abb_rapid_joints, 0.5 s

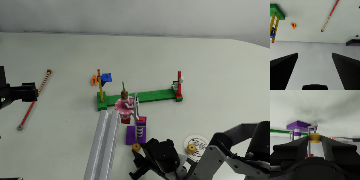R joints 59 101 13 58 12 5, 206 -19 48, 61 61 -52, -72 69 -3, 30. L joints 8 42 45 -38 0 0, 259 325 259, 81 10 -58, -13 99 -1, 75. Camera -122 -37 708, 66 5 -75, 8 -100 0
T_ROB_R: MoveAbsJ [59.4,101.5,12.6,57.5,12.1,5.2], vmax, fine, tool0;
T_ROB_R: g_MoveTo 29.9;
T_ROB_L: MoveAbsJ [7.8,42.3,45.2,-38.3,-0.2,-0.3], vmax, fine, tool0;
T_ROB_L: g_MoveTo 75.2;

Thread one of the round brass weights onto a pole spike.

T_ROB_R: MoveAbsJ [59.7,106.0,12.4,61.9,12.7,5.1], vmax, fine, tool0;
T_ROB_R: g_MoveTo 0.0;
T_ROB_L: g_MoveTo 76.5;
